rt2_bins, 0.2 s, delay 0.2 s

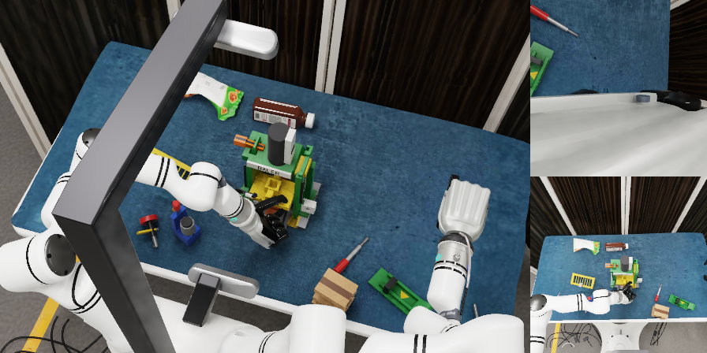R 426 -386 281, 45 30 -84, 88 0 47, 44, tips -14 71 142, -26 131 141, -27 81 80, -45 84 77, -63 89 72. L 413 -57 101, 89 -44 -13, -15 -1 -99, 17, tips 11 83 137, 24 119 136, 30 85 81, 49 88 78, 67 93 74. Camera -295 -242 1502, 47 16 -87, 31 -95 0

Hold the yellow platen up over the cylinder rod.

0 128 128 128 128 128 128 129 128 128 128 128 128 128 128 128 128 128 128 128 128 128 128 132 128 128 128 128 128 255 128 128 128 128 128 128 128 128 128 128 128 128 128 128 128
